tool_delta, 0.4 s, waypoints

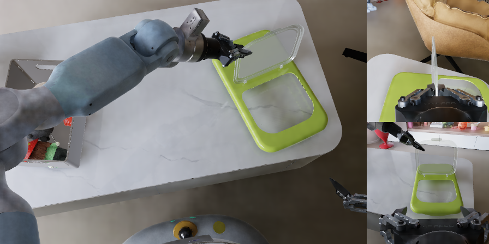R 366 774 148, -37 59 72, 89 1 45, 104. L 172 825 464, 79 57 25, 40 -17 -90, 5. Camera 1016, 0 95 31, 100 0 0

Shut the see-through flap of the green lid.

R500500500500500500500 L485443476497499507495
